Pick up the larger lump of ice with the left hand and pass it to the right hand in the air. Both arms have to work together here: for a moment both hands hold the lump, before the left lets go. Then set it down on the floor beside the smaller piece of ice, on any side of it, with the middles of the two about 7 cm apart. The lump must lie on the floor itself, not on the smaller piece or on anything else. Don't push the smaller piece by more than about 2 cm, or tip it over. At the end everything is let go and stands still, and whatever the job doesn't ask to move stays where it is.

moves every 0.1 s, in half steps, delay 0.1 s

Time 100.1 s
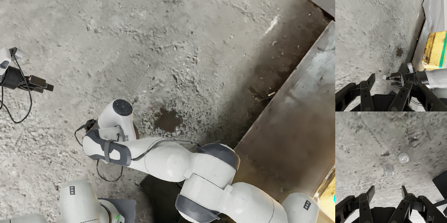C578 R423908306457587476548499412070e525779264 L391864352570570489570429490069e357794242

R492504505
R492504505
R492504505
R492504505
R492504507
R492504507
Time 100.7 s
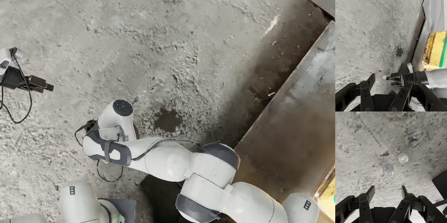C578 R423908306457587475548499412070e525779264 L391864352570570489570429490069e357794242

R492504507
R494504504
R494506502
R496504502
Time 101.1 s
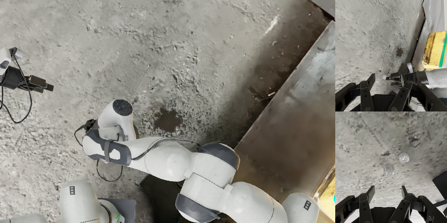C578 R422908307457587476548499412070e525779265 L391864352570570489570429490069e357794242

hold
hold
hold
hold
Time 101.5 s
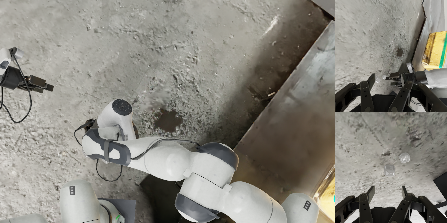C578 R422909307457587476548500412070e525780265 L391864352570570489570429490069e357794242

hold
hold
hold
hold
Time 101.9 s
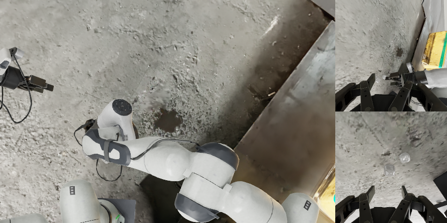C578 R422909307457587476548500412070e525780265 L391864352570570489570429490069e357794242

hold
hold
hold
hold
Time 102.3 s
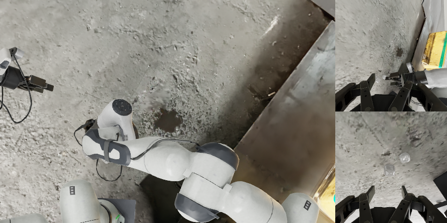C578 R422909307457587476548500412070e525780265 L391864352570570489570429490069e357794242

hold
hold
hold
hold
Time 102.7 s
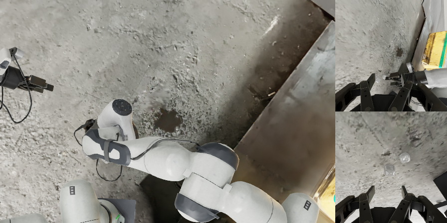C578 R422909307457587476548500412070e525780265 L391864352570570489570429490069e357794242

done
